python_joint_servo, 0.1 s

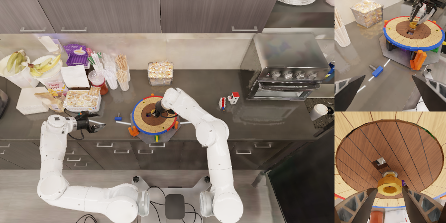R joints -153 97 121 -55 -62 -25 -37, 560 116 115, 19 48 -86, -93 37 1, 36. L joints -45 -8 52 -70 -63 10 -69, 467 423 174, 49 -62 -61, -79 -62 0, 77. Camera -111 26 1234, 51 1 -86, 1 -100 -1
right.servo_j([-2.665, 1.691, 2.120, -0.967, -1.083, -0.442, -0.647])
right.gripper.move(0.036)
left.servo_j([-0.789, -0.133, 0.910, -1.227, -1.096, 0.177, -1.200])
left.gripper.move(0.077)

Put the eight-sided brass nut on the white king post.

right.servo_j([-2.674, 1.693, 2.115, -0.966, -1.082, -0.441, -0.641])
right.gripper.move(0.000)
